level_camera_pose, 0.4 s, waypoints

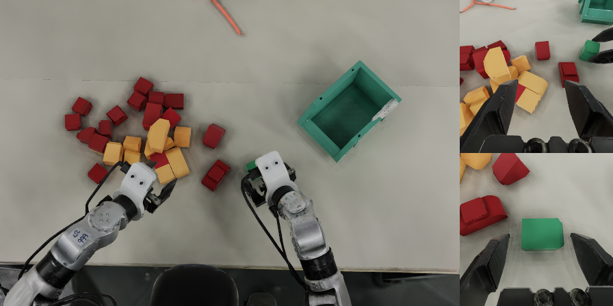R 61 1200 295, -37 68 63, 87 3 48, 67. L -127 1124 275, 54 51 67, 79 -1 -62, 49. Camera 1227, 0 96 27, 100 0 0
R515800324463568563587503548067 L468781319554551567579499438049

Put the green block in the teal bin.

R515801325463567564587501549066 L468781319554551567579499438050
